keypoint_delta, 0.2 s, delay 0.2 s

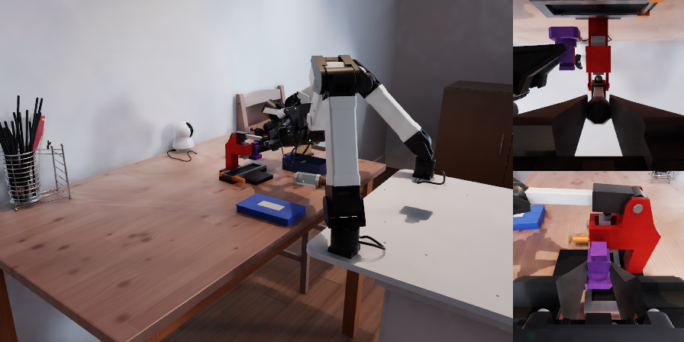R 4 420 1425, -59 44 -68, -76 0 65, 27. L 30 365 1330, -73 28 63, -65 -1 -76, 21. Camera 502, 0 33 94, 100 -1 0

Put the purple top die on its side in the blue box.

R500501499480499518521499483 L499498500483501479518501520
